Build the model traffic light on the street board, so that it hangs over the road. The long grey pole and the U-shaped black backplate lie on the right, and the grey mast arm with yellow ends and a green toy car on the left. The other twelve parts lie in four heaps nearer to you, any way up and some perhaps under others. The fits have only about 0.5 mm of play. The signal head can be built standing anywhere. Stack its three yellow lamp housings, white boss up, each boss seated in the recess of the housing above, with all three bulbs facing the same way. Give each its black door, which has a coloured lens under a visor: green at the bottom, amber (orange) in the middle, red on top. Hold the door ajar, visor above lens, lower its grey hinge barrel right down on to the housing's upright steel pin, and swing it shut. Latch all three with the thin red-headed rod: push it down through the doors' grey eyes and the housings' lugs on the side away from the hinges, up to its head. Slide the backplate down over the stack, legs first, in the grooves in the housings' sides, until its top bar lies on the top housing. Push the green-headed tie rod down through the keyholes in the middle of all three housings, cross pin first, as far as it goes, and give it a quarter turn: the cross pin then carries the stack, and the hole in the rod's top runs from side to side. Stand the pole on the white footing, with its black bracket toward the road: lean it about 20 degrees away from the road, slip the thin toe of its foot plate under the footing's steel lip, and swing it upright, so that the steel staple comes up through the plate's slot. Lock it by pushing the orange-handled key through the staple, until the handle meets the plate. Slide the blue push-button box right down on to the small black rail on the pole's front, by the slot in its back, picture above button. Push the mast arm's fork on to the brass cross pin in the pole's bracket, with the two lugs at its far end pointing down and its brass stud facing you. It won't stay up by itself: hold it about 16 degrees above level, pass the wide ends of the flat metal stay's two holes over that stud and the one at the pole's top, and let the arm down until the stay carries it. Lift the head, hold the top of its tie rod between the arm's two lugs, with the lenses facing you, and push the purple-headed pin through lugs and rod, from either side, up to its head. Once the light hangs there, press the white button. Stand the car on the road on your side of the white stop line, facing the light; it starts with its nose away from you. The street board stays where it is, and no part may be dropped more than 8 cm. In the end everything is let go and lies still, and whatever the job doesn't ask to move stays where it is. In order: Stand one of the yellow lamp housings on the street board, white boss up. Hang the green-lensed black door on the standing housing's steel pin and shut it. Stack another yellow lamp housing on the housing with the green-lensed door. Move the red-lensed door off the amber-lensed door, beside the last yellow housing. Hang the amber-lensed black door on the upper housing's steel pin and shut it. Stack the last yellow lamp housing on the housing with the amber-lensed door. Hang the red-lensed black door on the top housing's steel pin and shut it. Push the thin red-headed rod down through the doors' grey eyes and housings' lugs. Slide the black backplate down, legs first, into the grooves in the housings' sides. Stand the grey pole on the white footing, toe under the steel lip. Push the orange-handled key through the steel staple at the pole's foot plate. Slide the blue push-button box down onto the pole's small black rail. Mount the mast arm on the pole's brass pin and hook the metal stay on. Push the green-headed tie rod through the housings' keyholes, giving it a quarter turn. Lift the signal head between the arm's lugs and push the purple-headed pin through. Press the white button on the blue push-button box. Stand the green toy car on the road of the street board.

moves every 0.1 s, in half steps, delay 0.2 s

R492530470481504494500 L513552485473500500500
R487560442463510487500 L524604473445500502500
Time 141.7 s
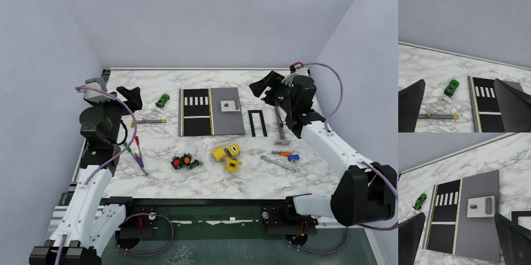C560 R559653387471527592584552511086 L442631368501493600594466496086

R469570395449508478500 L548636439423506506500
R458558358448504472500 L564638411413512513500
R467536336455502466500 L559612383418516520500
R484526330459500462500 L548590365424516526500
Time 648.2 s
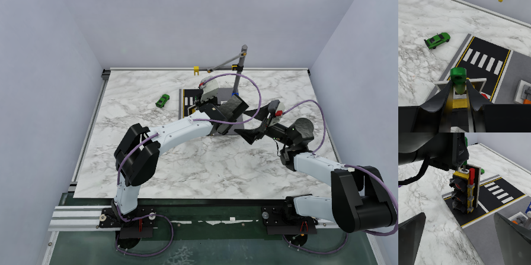C560 R539661354413492548548499588085 L500662379452522585587496550014

L501518502
L501518502
L501518502
L501516502
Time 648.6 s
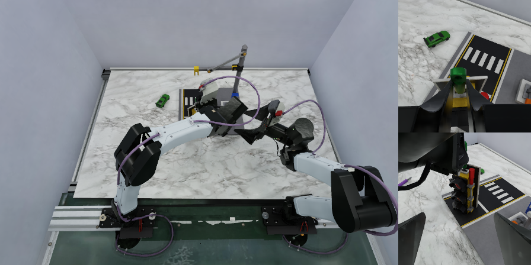C560 R539661354413492548548499588085 L500664379452522585587496550014

L501516502496500502490
L500516500
L500516500
L500516500
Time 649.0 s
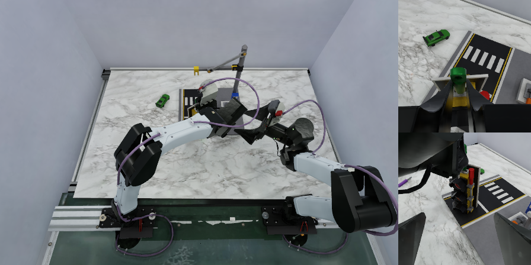C560 R539661354413492548548499588085 L500665379452522585587496550014

L500516500
L501516502
L501516502
L500514500
L501514502
L501514502
L501514502
L501512502
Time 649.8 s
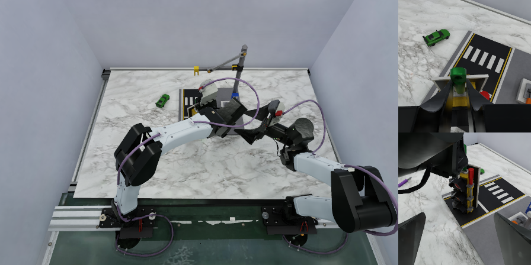C560 R539661354413492548548499588085 L500665379452522585587495550014

L500508500
L502506499
L502506499
L502506499
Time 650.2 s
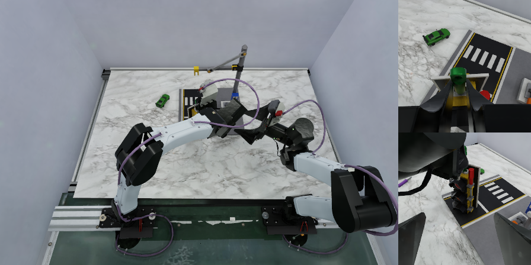C560 R539661354413492548548499588085 L500666379452522585587496550014

L500506500
L500506500
L502506499
L502506499
L502506499
L500506500
L500506500
L504500503500504500490
L506496504501506497490
L509496505501508497490
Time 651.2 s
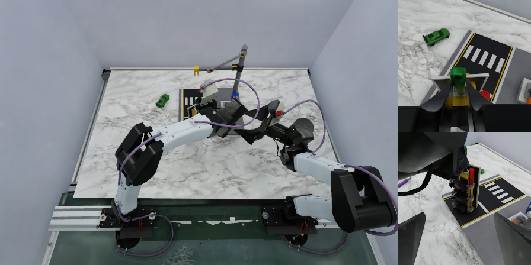C560 R539661354413492548548499588085 L500666379452522585587496550014

L506494504503510496490
L508494503502512495490
L507492501501514493490
L508492503501516493490
